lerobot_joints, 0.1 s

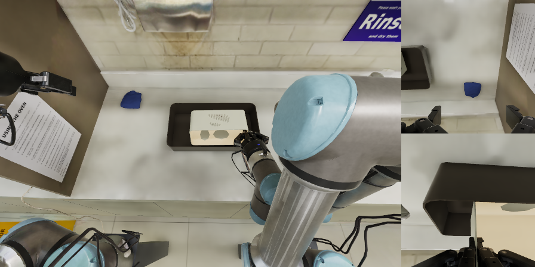R joints 87 -60 157 -249 -82 -4, 451 -159 282, 87 9 -48, -10 99 0, 4. L joints 71 -127 113 -103 -82 -16, 374 358 590, 47 -1 -88, 2 100 0, 87. Camera 77 -1 932, 48 3 -88, 3 -100 -1
{"right_j1.pos": 86.8, "right_j2.pos": -59.5, "right_j3.pos": 157.3, "right_j4.pos": -248.8, "right_j5.pos": -82.0, "right_j6.pos": -4.1, "right_grip.pos": 4, "left_j1.pos": 71.3, "left_j2.pos": -126.5, "left_j3.pos": 112.9, "left_j4.pos": -103.4, "left_j5.pos": -81.9, "left_j6.pos": -15.7, "left_grip.pos": 99}

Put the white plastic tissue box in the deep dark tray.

{"right_j1.pos": 86.8, "right_j2.pos": -56.0, "right_j3.pos": 156.9, "right_j4.pos": -252.1, "right_j5.pos": -82.0, "right_j6.pos": -4.1, "right_grip.pos": 0, "left_j1.pos": 71.3, "left_j2.pos": -126.5, "left_j3.pos": 112.9, "left_j4.pos": -103.4, "left_j5.pos": -81.9, "left_j6.pos": -15.7, "left_grip.pos": 100}
